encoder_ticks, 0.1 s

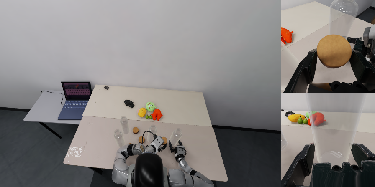R joints 14 -72 42 -12 44 -41 -24, 263 -201 49, 96 24 -15, 24 -97 0, 62. L joints -48 13 -50 -37 -84 52 65, 222 -106 144, 60 -70 -39, -75 -66 3, 48. Camera -86 37 1017, 64 3 -77, 6 -100 0
2202,1225,2532,1909,2544,1587,1769,62,1504,2198,1484,1625,1094,2635,2787,48

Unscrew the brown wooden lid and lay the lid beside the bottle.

2202,1225,2532,1909,2544,1587,1769,21,1580,2251,1415,1617,1235,2601,2671,7
